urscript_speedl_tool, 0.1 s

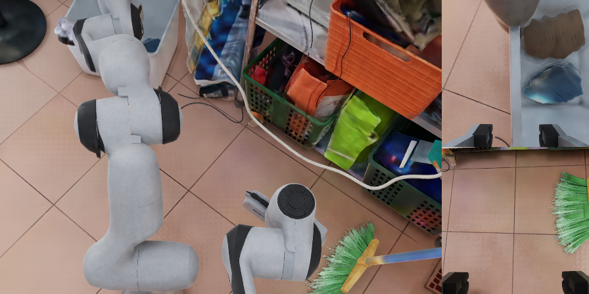R 139 1127 377, 0 99 15, 80 9 -59, 78. L -280 1221 991, 3 100 8, 28 -8 96, 39. Camera 1457, 0 88 47, 100 0 0

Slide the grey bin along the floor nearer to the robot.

speedl(in_tool([0.000, 0.000, 0.000, 0.00, 0.00, 0.00]), a=5) # right
rq_move(0) # right
speedl(in_tool([0.000, -0.004, 0.027, 0.00, 0.00, 0.00]), a=5) # left
rq_move(125) # left
